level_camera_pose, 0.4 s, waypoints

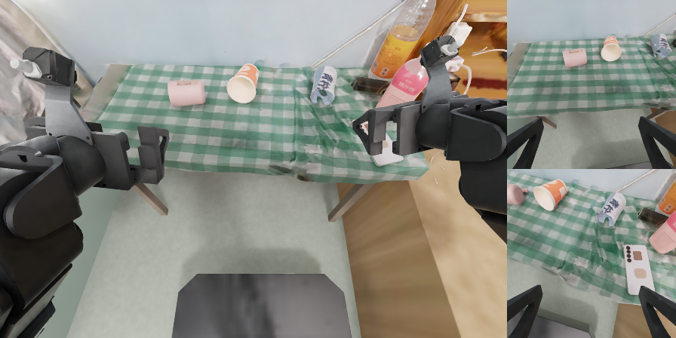R 224 294 266, -19 67 72, 97 0 26, 99. L -177 252 203, 10 54 84, 99 0 -12, 99. Base. Camera 521, 0 87 50, 100 0 0
R556574316481567572597500526099 L456563301510554584599500488099 B500500500

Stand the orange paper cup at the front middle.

L456563301510553584599500488099 B520499503
